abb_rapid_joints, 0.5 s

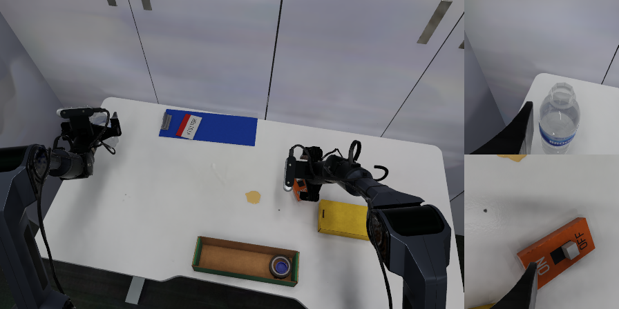R joints 16 138 -90 22 19 -100, 498 -129 105, 38 25 -89, 91 8 41, 94. L joints 17 128 -60 0 -43 0, 513 473 194, 88 28 -39, 31 -95 0, 99. Camera 17 -16 958, 51 10 -85, 19 -98 0
T_ROB_R: MoveAbsJ [15.8,137.8,-89.6,21.8,19.2,-100.5], vmax, fine, tool0;
T_ROB_R: g_MoveTo 93.5;
T_ROB_L: MoveAbsJ [17.2,127.5,-59.9,-0.2,-42.8,0.1], vmax, fine, tool0;
T_ROB_L: g_MoveTo 98.7;

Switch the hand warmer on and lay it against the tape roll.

T_ROB_R: MoveAbsJ [16.5,141.9,-102.3,6.2,35.9,-98.3], vmax, fine, tool0;
T_ROB_R: g_MoveTo 94.3;
T_ROB_L: MoveAbsJ [12.6,116.2,-63.0,-0.2,-25.4,1.6], vmax, fine, tool0;
T_ROB_L: g_MoveTo 99.4;
